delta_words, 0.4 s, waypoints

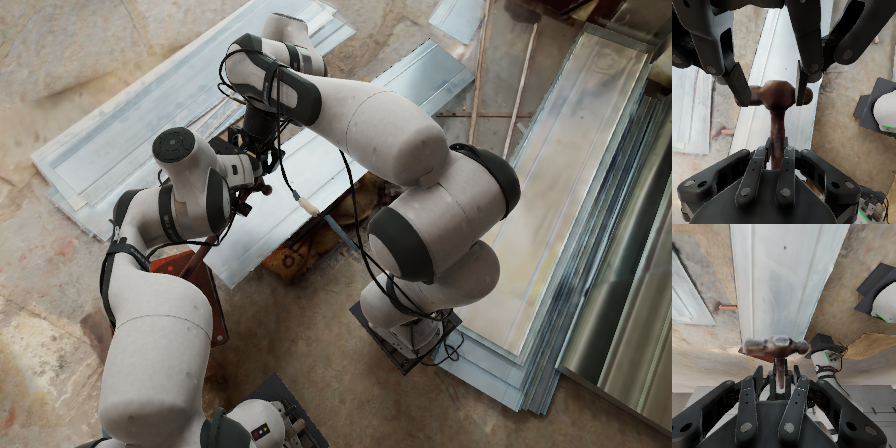R -207 854 421, -33 76 -55, 86 0 -52, 54. L -245 903 356, 3 100 9, 85 2 -52, 23. Camera 1343, 0 94 33, 100 0 0

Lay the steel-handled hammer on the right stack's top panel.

R left 3 down 6 near 5 tipaway 0 close 1 L up 5 away 2 tipaway 0 close 23
